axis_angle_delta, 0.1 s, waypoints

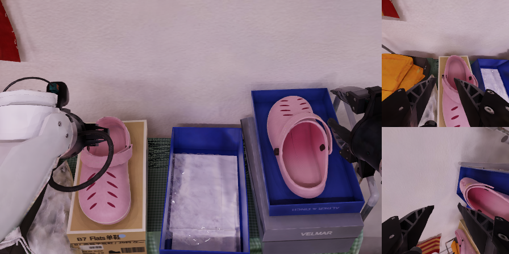R 650 -194 316, 88 29 -37, -36 -7 -93, 60. L 662 251 218, 59 0 -81, 2 -100 1, 46. Camera 177 40 861, 62 0 -78, 1 -100 0

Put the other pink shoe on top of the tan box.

right position: 0.0 0.0 0.0; rotation: -0.09 -0.98 -0.19 0.1; gripper: 6.0
left position: -2.5 0.3 3.9; rotation: -0.08 -1.00 0.01 5.4; gripper: 5.6
